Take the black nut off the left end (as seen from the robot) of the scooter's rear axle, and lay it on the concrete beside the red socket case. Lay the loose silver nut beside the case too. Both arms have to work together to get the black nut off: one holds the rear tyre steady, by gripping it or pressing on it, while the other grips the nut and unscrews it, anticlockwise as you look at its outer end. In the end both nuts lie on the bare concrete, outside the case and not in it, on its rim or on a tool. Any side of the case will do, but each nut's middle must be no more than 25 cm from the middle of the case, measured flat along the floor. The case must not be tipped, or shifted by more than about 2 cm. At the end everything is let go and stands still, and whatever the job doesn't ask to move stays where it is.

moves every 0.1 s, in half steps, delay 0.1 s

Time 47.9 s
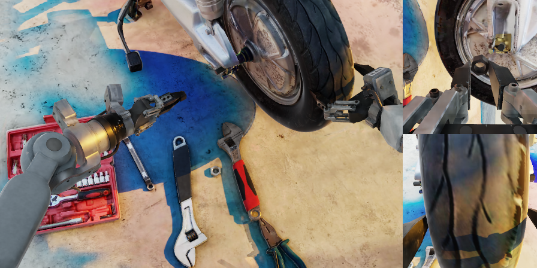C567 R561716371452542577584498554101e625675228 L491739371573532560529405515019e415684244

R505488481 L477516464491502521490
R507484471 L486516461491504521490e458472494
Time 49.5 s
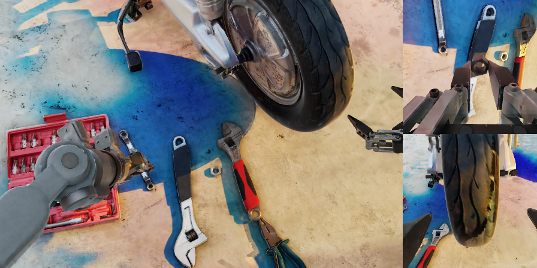C567 R575706352452542577584498554101e631662209 L473761341534587535581454537019e401673242

R491498495 L488532472491502521490
R490498497 L481546465486502528490
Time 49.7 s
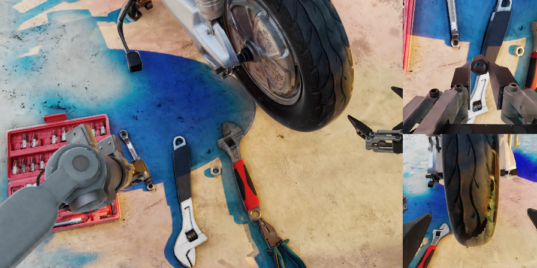C567 R575706352452542577584498554101e631662208 L472765337527591531585462538019e401673244

R494498497 L490536472489504521490
R494500497 L487542480490504523490
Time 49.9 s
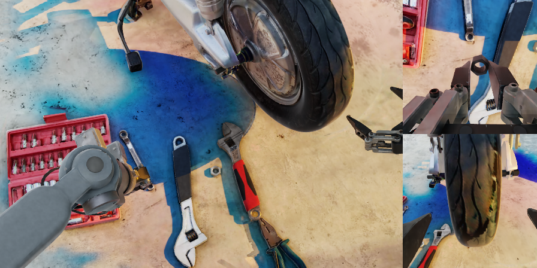C567 R574706352452542577584498554101e631662208 L470769333518595526588472539019e403674246

R496500499 L477556476487502530490
L493544479489502521490
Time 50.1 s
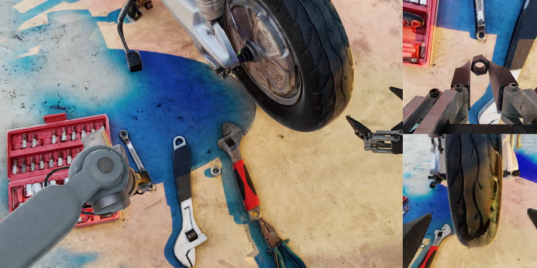C567 R574705352451542577584498554101e631662208 L469774331509597522591483538019e407675249

L492542489492500513490
L486546496494500513490
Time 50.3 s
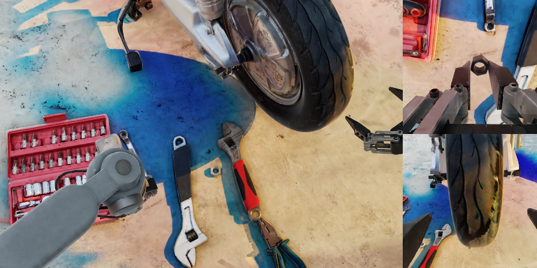C567 R574706352451542577584498554101e631662208 L469777329504598519592489538019e410676251

L492550489494502513490
L492540489495502509490
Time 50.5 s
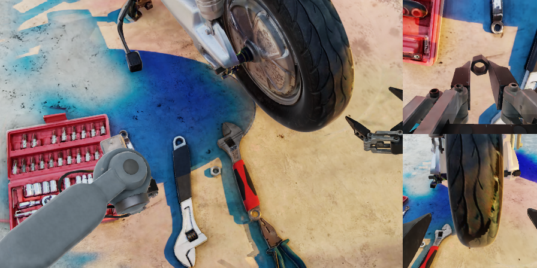C567 R574706352451542577584498554101e631662208 L468782329499599517592494538019e414678253

L493534493497500506490
L497528495
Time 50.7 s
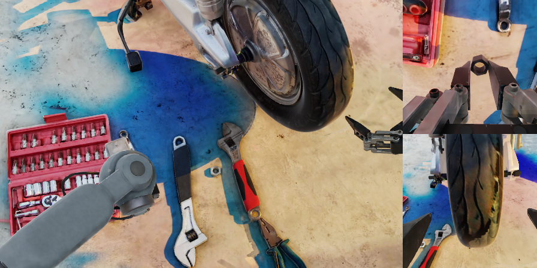C567 R573705352451542577584498554101e631662208 L468786328496599516593497538019e416679254

L499526494
L499522496
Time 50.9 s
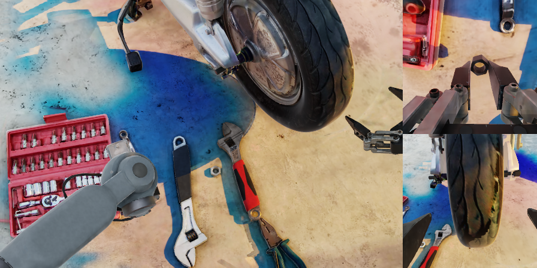C567 R573705352451542577584498554101e631662208 L467788328496599516592498538019e417679255

L499520496
L499518496
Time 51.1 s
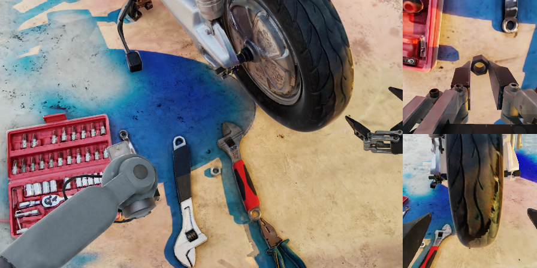C567 R573705352451542577584498554101e631662208 L467790328496599515592498538019e417680255

L499518496
L501516496
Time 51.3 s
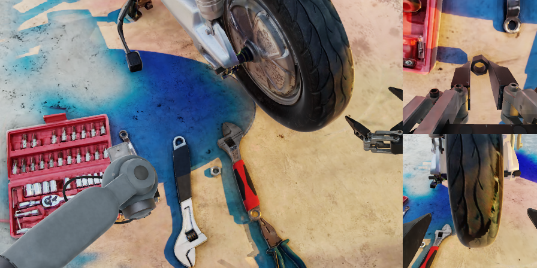C567 R573705352451542577584498554101e631662208 L467791328496599516592498538019e418680255

L501510496500500500517
L501506496500500500517
